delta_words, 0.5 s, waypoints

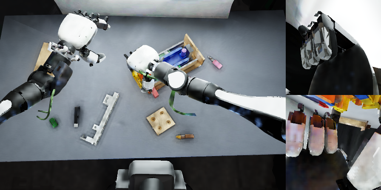R -31 814 314, -52 80 -30, 50 0 -87, 67, tips 37 118 71, 38 26 80, 25 72 4, 39 72 -9, 55 69 -26. L -142 676 393, 79 61 11, 25 -48 84, 72, tips 24 -121 73, 30 -26 75, 17 -69 6, 32 -69 -7, 46 -70 -20. Camera 867, -2 96 29, 100 2 0

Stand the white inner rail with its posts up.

R right 1 down 2 near 1 tipright 1 open 24t499509500i499493501 L tipaway 0 open 1t500500500i500499500
